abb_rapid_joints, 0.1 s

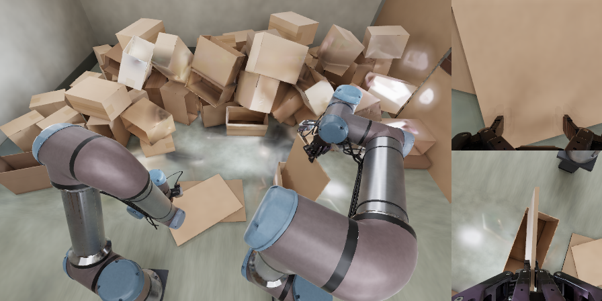R joints 62 -95 104 -97 -88 -48, 456 -360 387, 0 5 -100, -34 94 5, 7. L joints 68 -66 145 -169 -90 -130, 368 274 27, -1 0 -100, -95 -33 1, 88. Camera -116 -35 1074, 66 3 -75, 5 -100 0
T_ROB_R: MoveAbsJ [61.9,-95.4,104.0,-96.8,-87.6,-47.5], vmax, fine, tool0;
T_ROB_R: g_MoveTo 6.6;
T_ROB_L: MoveAbsJ [68.2,-66.2,145.4,-169.2,-90.5,-130.3], vmax, fine, tool0;
T_ROB_L: g_MoveTo 87.6;

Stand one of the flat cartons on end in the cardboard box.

T_ROB_R: MoveAbsJ [61.4,-94.7,105.3,-98.3,-87.3,-48.1], vmax, fine, tool0;
T_ROB_R: g_MoveTo 0.0;
T_ROB_L: MoveAbsJ [67.6,-67.1,149.1,-172.0,-90.5,-135.9], vmax, fine, tool0;
